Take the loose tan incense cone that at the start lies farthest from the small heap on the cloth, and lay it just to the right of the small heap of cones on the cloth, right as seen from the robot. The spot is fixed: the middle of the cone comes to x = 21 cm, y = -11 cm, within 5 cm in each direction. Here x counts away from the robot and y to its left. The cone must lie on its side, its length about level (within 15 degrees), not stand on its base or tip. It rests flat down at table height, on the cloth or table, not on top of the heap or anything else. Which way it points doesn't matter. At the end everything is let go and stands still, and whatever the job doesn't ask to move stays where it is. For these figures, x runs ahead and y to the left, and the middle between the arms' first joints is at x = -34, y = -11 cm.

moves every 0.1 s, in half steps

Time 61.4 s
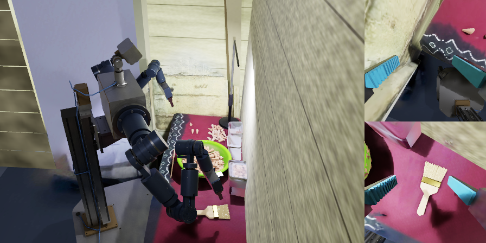C535 R547794525530594514537502407092e511776476 L482796730528595511538500408091e420776726

L503502499500498500500e503500499
R500498504 L513508495496490500500e510502491
R500498504 L524516495493478501500e520502483
L533522490490468502500e529504473
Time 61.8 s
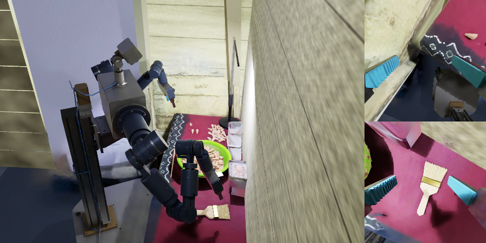C535 R548794525530594514537502407092e511776476 L485799730524596511550498413091e423776723

L540528487488460503500e536502467
L548532483490456504500e542500461
L551534476491452505500e547498455
L554536471491448507500e552494450
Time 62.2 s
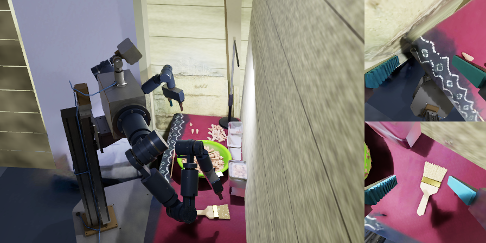C535 R548794525530594514537502407092e511776476 L495806727516598512578495437091e432776715

L553538466492446508500e554490445
L551536461497446507500e555486441
L549532456501450507500e554480440
L549526451505452509500e554476440
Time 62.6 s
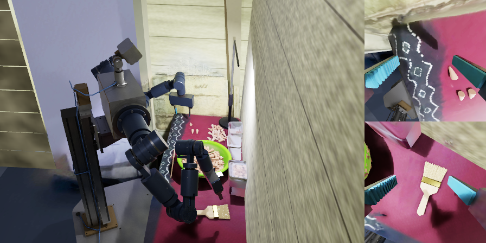C535 R548794525530594514537502407092e511776476 L506814719504599515597500475091e443772703

L543520449508454508500e552470439
L539514449511460505500e545470439
L536508450512466503500e539470443
L533502453513470501500e535468448
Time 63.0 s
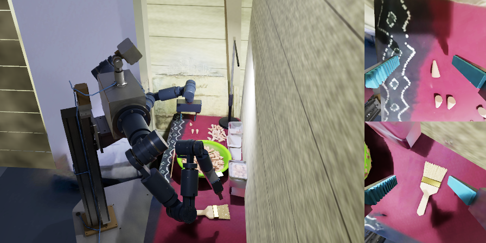C535 R548794525530594514537502407092e511776476 L513817709494597523600504506091e453766690

L527498457515474500500e529470452
L523496462514480497500e522474457
L518494468510486496500e517480466
L515494476508490497500e513482475
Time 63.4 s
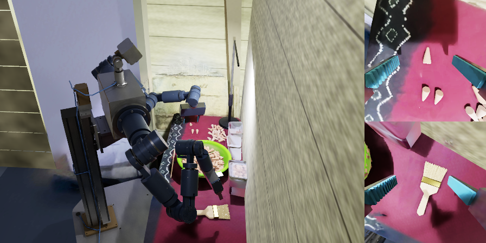C535 R548794525530594514537502407092e511776476 L517816702491594532598502521091e458761682

L511496485505494498500e508488486
L506498492e504494495
L502500496
hold
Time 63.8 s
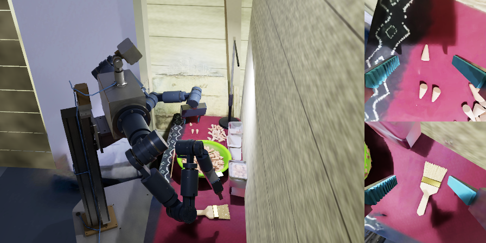C535 R548794525530594514537502407092e511776476 L518816701491594534597501523091e459760681

L502500496
L503500497
L503500497
hold
L501504498500504500460
L501508498500506500460
L500510500500504500463
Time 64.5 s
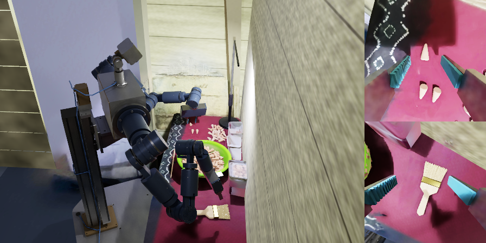C535 R548794525530594514537502407092e511776476 L519817701492594534598500521046e458760681

L500508500500504500484e498506521
L500508500e498504525
L499508502500504500500
L500506500
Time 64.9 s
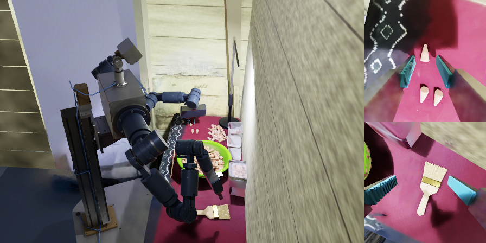C535 R548794525530594514537502407092e511776476 L518818701493594534598500519036e458761685

L500506500498504499500
L500504500
hold
L501504498e503498519
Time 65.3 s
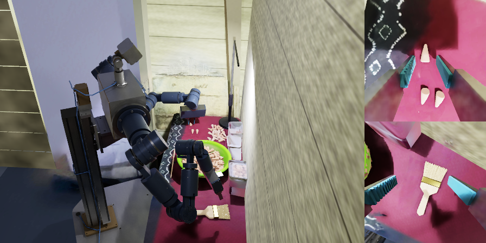C535 R548794525530594514537502407092e511776476 L518819701494594534599501517036e457762685

L501504498e502498520
L499504502500502500500
L501504503
L501504503
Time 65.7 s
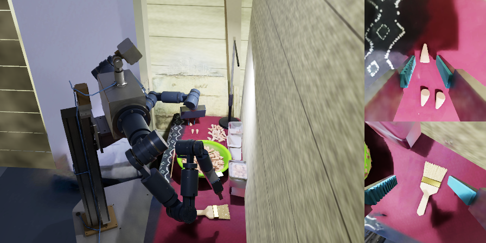C535 R548794525530594514537502407092e511776476 L518820702494594534599500516036e457762688

L500504500500502500500
L500504500
L500506500e500498515
L500504500e502498516
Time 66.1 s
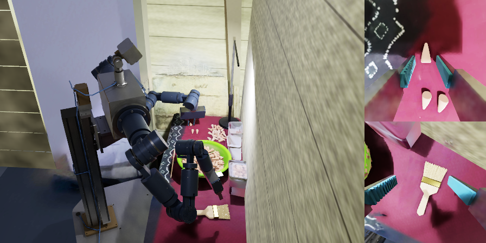C535 R548794525530594514537502407092e511776476 L518821702494594534599501515036e457762689

L499502502500502500473
L500500500500502500473
L501500498500500500490
hold
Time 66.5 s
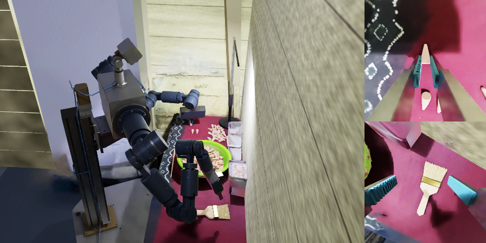C535 R548794525530594514537502407092e511776476 L518821702494594534599500515015e457762690

hold
hold
L500500500500500500505
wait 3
L503482497
L504464495
L517444481500508500500
L527432468498516499500
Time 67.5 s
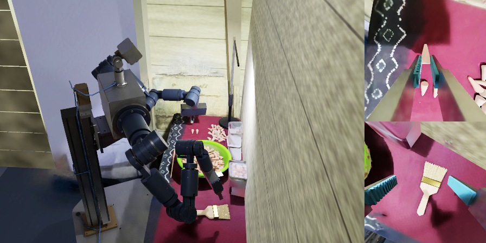C535 R548794525530594514537502407092e511776476 L520812699496594534599501511015e460758689

L540432452499526497500
L548438438500534496500
L529466462499520497500e515474500
L508492492e506490511
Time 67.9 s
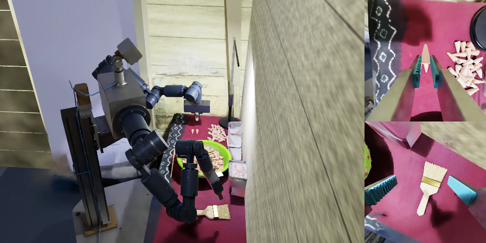C535 R548794525530594514537502407092e511776476 L528802690503594533600499493015e464752686

hold
hold
hold
L501500498498502499500e499502502
L508502492498508499500e499502502
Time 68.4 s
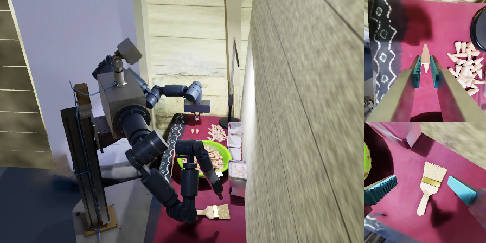C535 R548794525530594514537502407092e511776476 L528802690503594533600499493015e464752687

L514508487497518501500e502498501
L519510480495526502500e502496501
L525512472492532503500e504492500
L530514465492538503500e506490500
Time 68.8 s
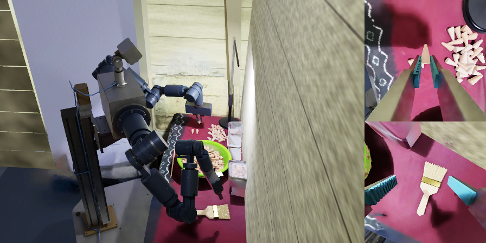C535 R548794525530594514537502407092e511776476 L533805685508596527596500470015e465751687

L534516460492544503500e506490502
L536516457491548501500e506490502
L535514452489550500500e505492504
L535516448489552500500e506488500
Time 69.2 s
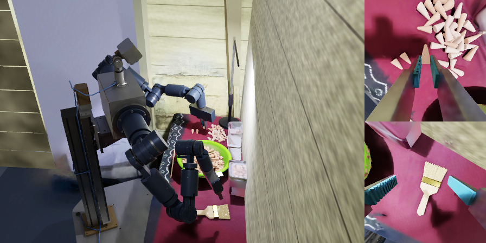C535 R548794525530594514537502407092e511776476 L541809674515598515577498437015e466748688

L538514447491554496500e506488502
L536512446492554494500e506488502
L536510446492554492500e506486500
L535508448492552492500e506486500
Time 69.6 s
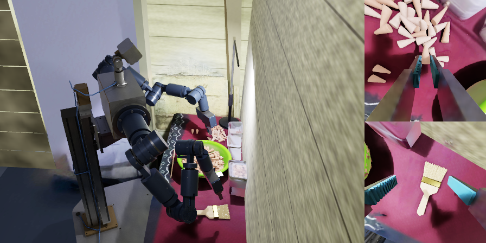C535 R548794525530594514537502407092e511776476 L549811663523597500544490411015e467746688

L533504449493550491500e506484500
L531502452494546489500e506488502
L529500456495542487500e506488502
L527498462497540488500e506488502
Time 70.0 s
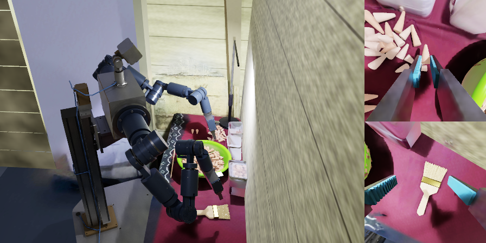C535 R548794525530594514537502407092e511776476 L555812652529595487508484402015e469743688

L525498467497534488500e504488500
L522496473498528488500e504492502
L520494474498526488500e503492499
L515498485499520491500e501496503
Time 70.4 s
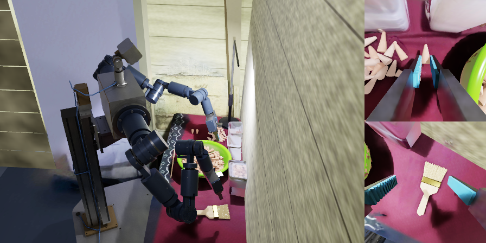C535 R548794525530594514537502407092e511776476 L560811646533592479485483403015e469741688

L512498488499512493500e502496501
L507498494500506496500e501498503
Le500498500
hold
